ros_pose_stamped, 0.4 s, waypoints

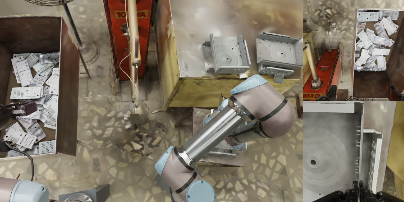R 344 -645 -134, -8 -32 -94, 97 -26 0, 4. L 373 308 538, 48 0 -88, 1 100 1, 88. Camera 145 -9 1165, 29 -13 -95, -16 -98 9
right_pose: {position: {x: 0.3443, y: -0.6451, z: -0.1343}, orientation: {x: 0.783, y: 0.600, z: -0.131, w: 0.103}}
right_gripper: {position: 0.0045}
left_pose: {position: {x: 0.3725, y: 0.3082, z: 0.5384}, orientation: {x: 0.005, y: 0.969, z: 0.003, w: 0.248}}
left_gripper: {position: 0.0875}

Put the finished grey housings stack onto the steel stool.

right_pose: {position: {x: 0.3444, y: -0.6453, z: -0.1400}, orientation: {x: 0.782, y: 0.600, z: -0.131, w: 0.104}}
right_gripper: {position: 0.0000}
left_gripper: {position: 0.0876}
